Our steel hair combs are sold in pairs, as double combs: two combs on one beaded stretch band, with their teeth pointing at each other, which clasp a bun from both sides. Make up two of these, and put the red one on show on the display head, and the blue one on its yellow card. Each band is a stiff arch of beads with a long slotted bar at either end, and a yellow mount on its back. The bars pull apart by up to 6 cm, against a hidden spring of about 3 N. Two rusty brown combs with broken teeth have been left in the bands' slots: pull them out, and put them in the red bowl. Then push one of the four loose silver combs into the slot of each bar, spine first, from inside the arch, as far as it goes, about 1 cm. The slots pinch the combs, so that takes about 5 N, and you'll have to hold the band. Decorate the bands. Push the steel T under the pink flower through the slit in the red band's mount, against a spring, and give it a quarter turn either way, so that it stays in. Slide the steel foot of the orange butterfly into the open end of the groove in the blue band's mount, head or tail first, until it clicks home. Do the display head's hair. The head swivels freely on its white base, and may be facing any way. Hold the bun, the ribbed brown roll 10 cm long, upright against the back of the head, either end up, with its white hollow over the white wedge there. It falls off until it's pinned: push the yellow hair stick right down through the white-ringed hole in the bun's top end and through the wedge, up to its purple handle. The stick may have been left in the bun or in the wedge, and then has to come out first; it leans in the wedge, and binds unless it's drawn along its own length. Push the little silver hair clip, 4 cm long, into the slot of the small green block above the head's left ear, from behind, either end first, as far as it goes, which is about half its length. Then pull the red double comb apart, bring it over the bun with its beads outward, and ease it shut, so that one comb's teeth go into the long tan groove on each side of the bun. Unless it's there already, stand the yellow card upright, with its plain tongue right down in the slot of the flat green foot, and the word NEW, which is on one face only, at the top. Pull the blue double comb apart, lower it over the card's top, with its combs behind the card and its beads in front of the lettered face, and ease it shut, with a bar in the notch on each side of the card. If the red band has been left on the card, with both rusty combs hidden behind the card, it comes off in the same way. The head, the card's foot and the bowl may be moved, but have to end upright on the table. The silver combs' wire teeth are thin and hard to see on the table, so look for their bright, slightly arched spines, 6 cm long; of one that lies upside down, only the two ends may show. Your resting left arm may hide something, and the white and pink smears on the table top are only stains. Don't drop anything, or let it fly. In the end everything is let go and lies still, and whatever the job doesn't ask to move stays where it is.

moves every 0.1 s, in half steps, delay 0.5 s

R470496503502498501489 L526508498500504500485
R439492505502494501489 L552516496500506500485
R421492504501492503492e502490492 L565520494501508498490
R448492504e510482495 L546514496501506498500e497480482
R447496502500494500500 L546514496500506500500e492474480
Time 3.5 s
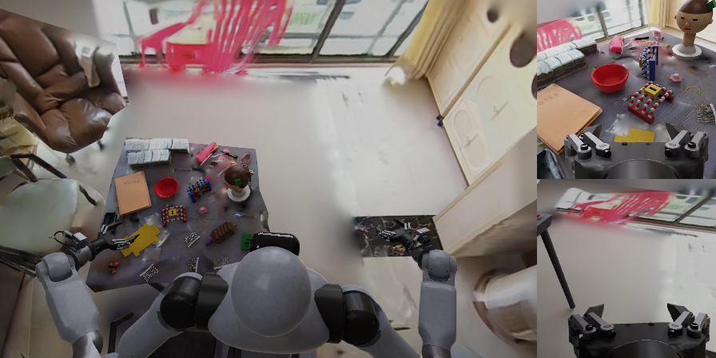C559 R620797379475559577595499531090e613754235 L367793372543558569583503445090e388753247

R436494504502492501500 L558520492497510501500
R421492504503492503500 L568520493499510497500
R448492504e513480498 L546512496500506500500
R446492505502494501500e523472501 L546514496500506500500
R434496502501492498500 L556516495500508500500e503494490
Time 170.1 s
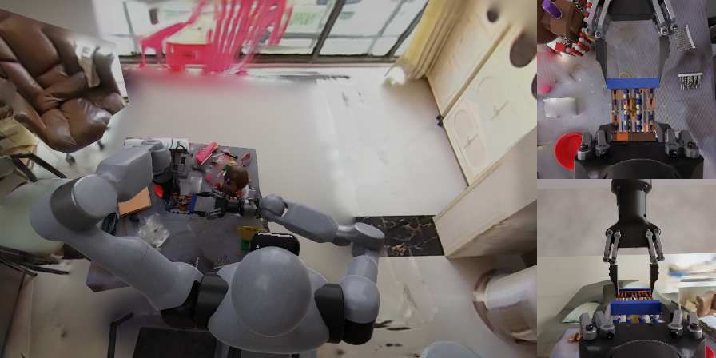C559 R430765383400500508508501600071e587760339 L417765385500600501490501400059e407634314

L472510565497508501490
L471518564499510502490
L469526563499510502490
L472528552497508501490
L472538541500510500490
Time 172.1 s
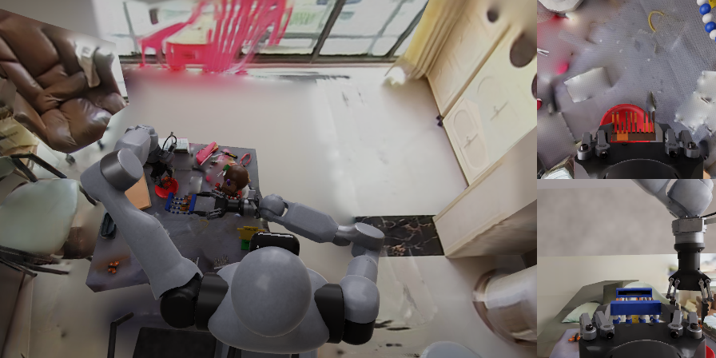C559 R430765383400500508508501600071e587760339 L393793422500600501457501410059e406663349

L488524511e485530506
L489518509e483526501
L494514506500502500490
L494512506
L494512506
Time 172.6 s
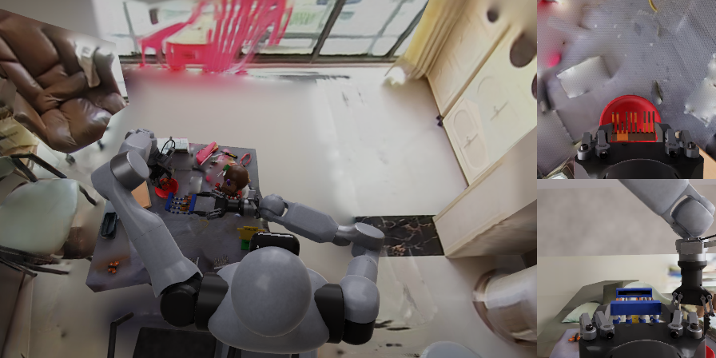C559 R430765383400500508508501600071e587760339 L390802426500600501453501412059e405672354

L494512506500502500490
L496512505e486520498
L497508503e483516494
L499504502
hold
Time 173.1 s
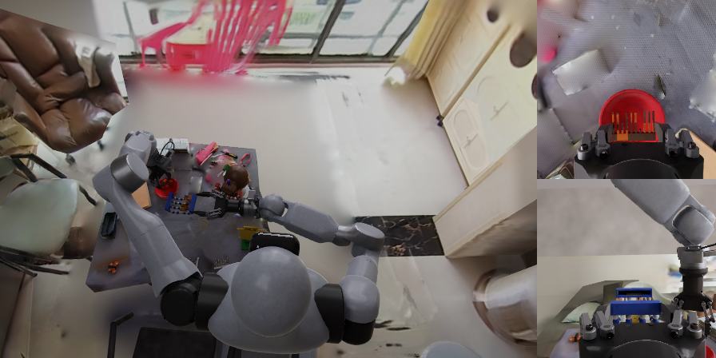C559 R430765383400500508508501600071e587760339 L387806427500600501451501413059e403677355

hold
hold
hold
hold
hold
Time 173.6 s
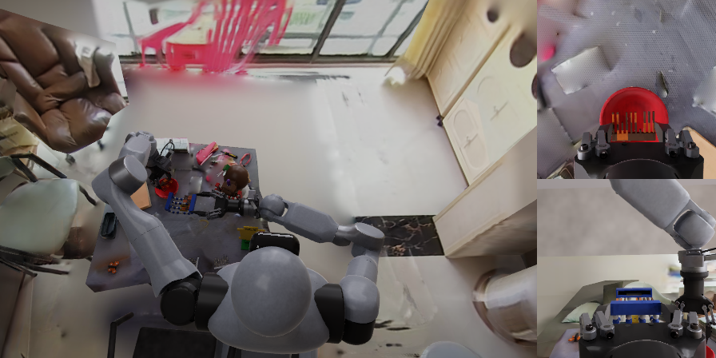C559 R430765383400500508508501600071e587760339 L387807428501600502451502413059e402680355

L501516498
L501530496
L503534497
L503524499
L503518503
L501516503
L501514503e490516499
L501514503e489516496
L504514501
